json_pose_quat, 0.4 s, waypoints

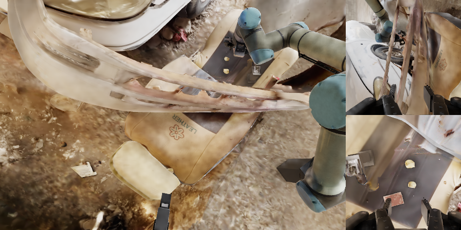R 673 -382 342, 4 -14 -99, 71 70 -8, 50. L 332 246 783, 61 -61 -50, -36 36 -86, 46. Camera 407 172 1433, 15 -10 -98, -57 -82 0
{"right": {"position": [0.673, -0.382, 0.342], "rotation": [0.045, 0.381, 0.922, -0.060], "gripper": 0.050}, "left": {"position": [0.332, 0.246, 0.783], "rotation": [0.190, -0.333, 0.801, -0.460], "gripper": 0.046}}

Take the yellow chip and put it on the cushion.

{"right": {"position": [0.674, -0.382, 0.345], "rotation": [0.047, 0.381, 0.922, -0.059]}, "left": {"rotation": [0.190, -0.332, 0.801, -0.460]}}
